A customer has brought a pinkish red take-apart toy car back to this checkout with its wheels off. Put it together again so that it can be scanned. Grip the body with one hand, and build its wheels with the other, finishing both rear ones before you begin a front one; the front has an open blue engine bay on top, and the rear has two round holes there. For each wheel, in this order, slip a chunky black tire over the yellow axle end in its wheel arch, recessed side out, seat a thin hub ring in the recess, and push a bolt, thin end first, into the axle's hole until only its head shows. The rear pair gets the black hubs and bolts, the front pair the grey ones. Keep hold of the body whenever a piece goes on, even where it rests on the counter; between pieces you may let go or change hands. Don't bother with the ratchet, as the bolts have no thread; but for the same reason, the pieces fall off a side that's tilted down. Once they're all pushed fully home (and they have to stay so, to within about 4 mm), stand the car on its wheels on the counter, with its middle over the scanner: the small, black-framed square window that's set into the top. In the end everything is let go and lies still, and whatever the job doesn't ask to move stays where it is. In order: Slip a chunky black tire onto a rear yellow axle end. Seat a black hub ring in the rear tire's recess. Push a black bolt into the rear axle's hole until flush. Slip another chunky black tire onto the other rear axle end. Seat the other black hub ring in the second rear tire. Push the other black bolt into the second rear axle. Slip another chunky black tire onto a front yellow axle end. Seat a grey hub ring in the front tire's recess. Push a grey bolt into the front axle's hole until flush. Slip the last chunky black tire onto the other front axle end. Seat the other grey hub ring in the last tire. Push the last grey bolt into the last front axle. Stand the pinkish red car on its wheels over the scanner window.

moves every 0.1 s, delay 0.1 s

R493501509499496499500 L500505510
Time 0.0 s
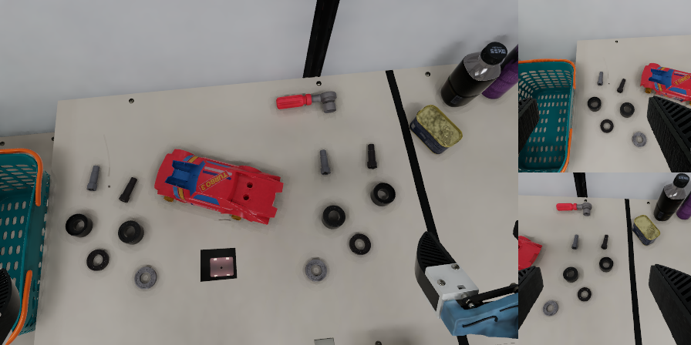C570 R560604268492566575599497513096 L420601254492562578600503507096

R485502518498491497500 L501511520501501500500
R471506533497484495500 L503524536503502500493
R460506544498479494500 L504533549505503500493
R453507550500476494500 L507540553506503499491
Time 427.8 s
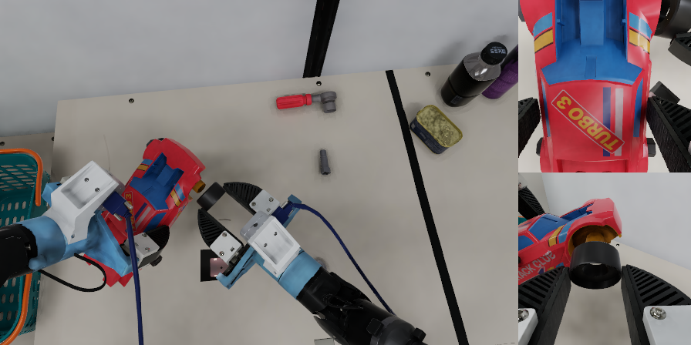C570 R481640287426518565566500575045 L453641283538582543575499434094

R499500500499499500490
R498501500
R498501501
R498501502
R499500503
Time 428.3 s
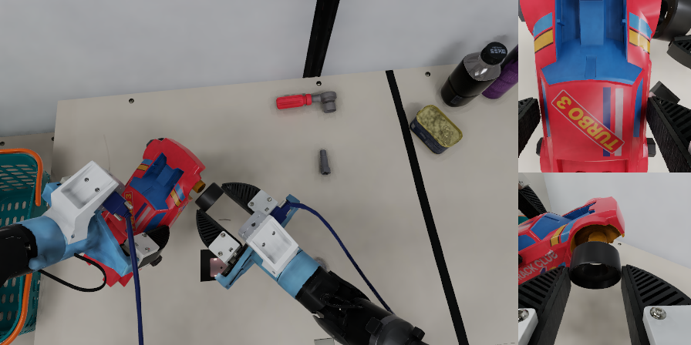C570 R480641287426519564566500576045 L453641283538582543575499434094

R499499503
R499498502
R499498502
R499499502
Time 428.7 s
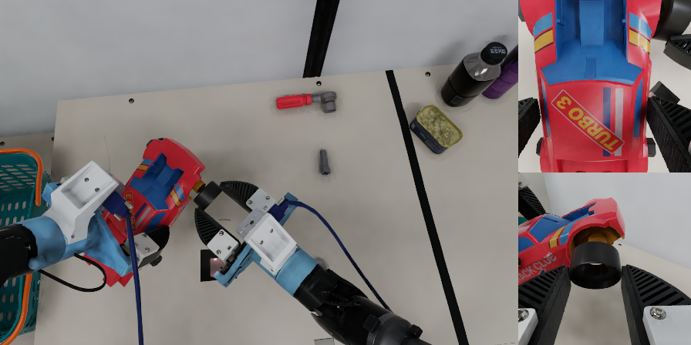C570 R480640287426519564566500576045 L453641283538582543575499434094

hold
hold
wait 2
R501499501501499500490
R501498501
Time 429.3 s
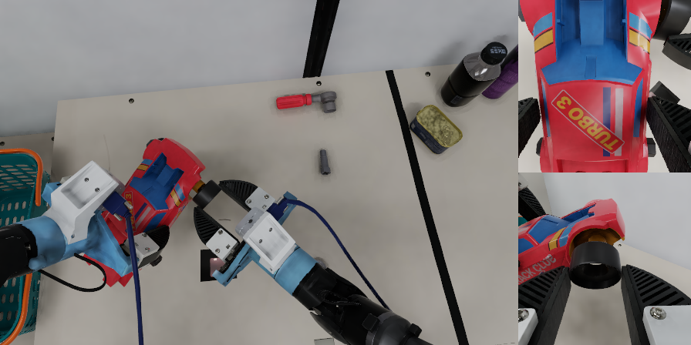C570 R479640288426519564565500576045 L453641283538582543575499434094

R500497501
R500496500
R500496501499500499490
R500496501498500498490
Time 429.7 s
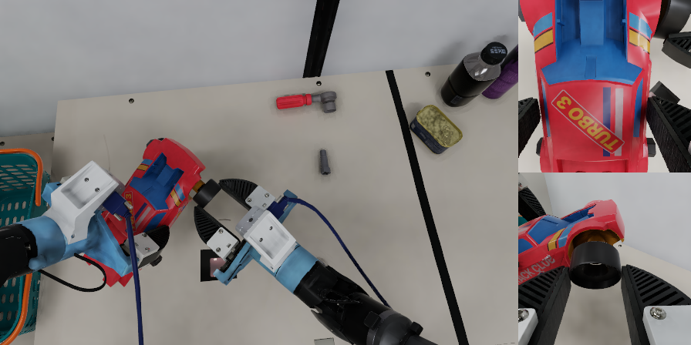C570 R479640288425519564565500576045 L453641283538582543575499434094

R499496501497500497490
R499494501497500496490
R499494502496500495490
R499494502495500495490
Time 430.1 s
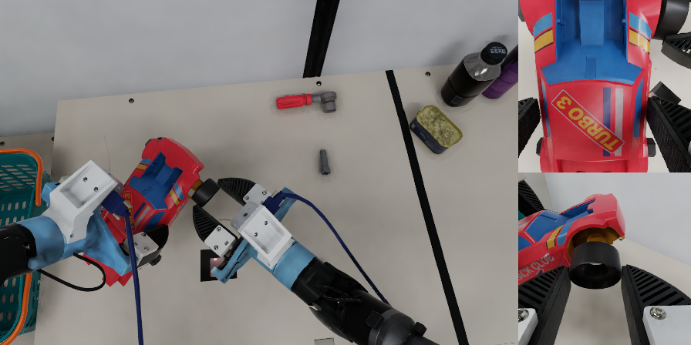C570 R479640289426526562565500576045 L452641283537582543576500435094

R500494501497501497490
R500495500 L502500499
R500495500 L502500498
R500495500 L502500498
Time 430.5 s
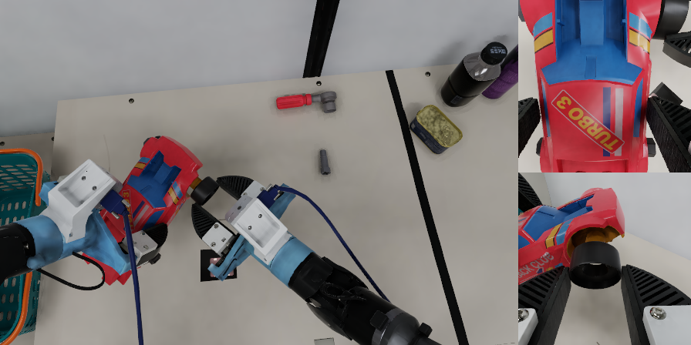C570 R479640289428531562565499576045 L452641284537582544576500435094

R500495500 L502500498
R500495500 L502500498
R500495500 L501501499
R500495500 L501500499
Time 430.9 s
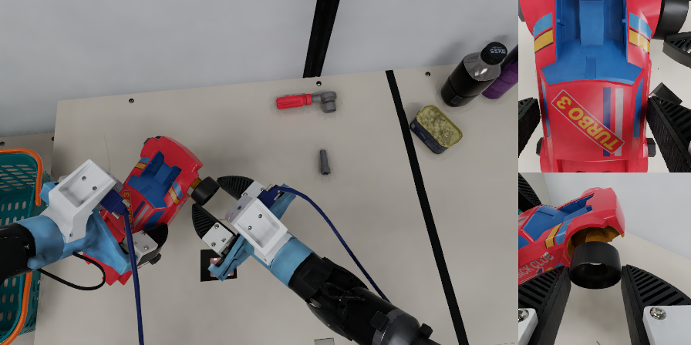C570 R479640289428531562565499576045 L452641284537582544576500435094

R500496500
R500496500
R499498501
R499498501
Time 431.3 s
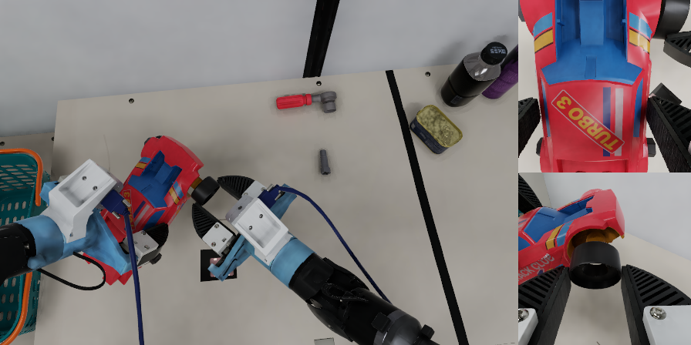C570 R479639289428531562565500576045 L452641284537582544576500435094

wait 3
R499498498
R499497496
R501497496
R502498496 L500502499
R503501496
R504501496 L497501502
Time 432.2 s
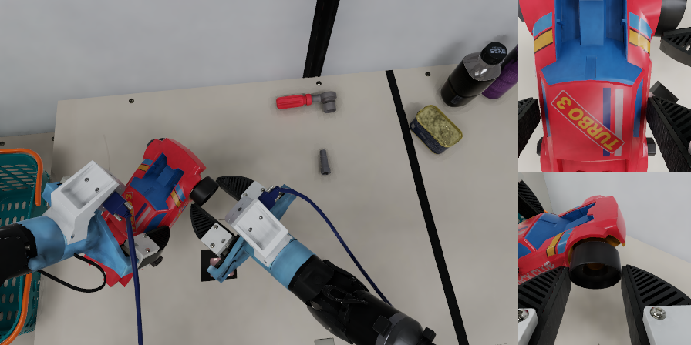C570 R479638288428530562565500576045 L453641283538582542575499434094

R504502496 L497501502
R504502496 L497501502
R503503496 L497501502
R503504497 L497501502
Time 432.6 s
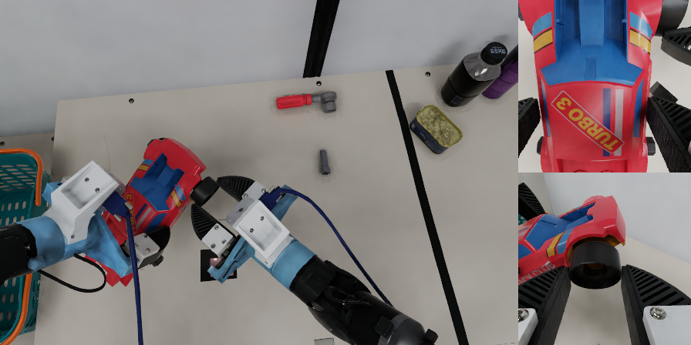C570 R479638288428529563565500576045 L453641283538582542575499434094

R503504497 L498501502
R503504497 L498501502
R502504497 L498501502
R501504498
R501503499
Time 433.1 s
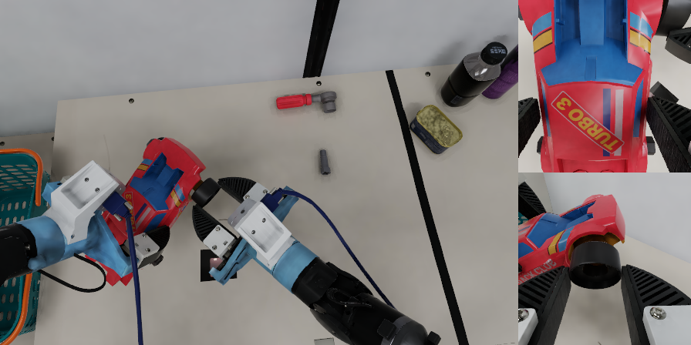C570 R479638288428529563565500576045 L453641283538582542575500434094

R501502499
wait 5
R499501500
R499500501
R499500502
R498500502499500499490
R497500503
R497500503498500498490
R496499504498500498490
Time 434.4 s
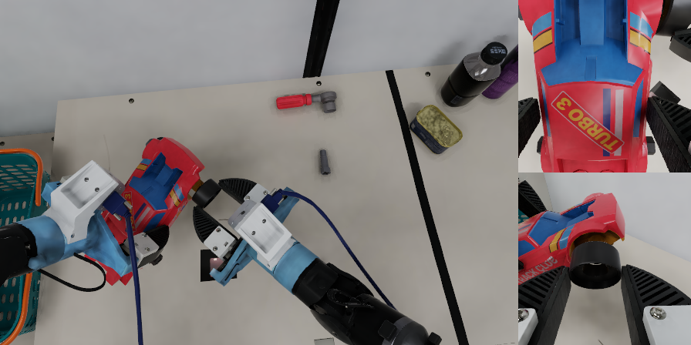C570 R479638287428530562565500576045 L453641283538582543575500434094

R496499504498500497490
R497499504
R497500503
R497500503
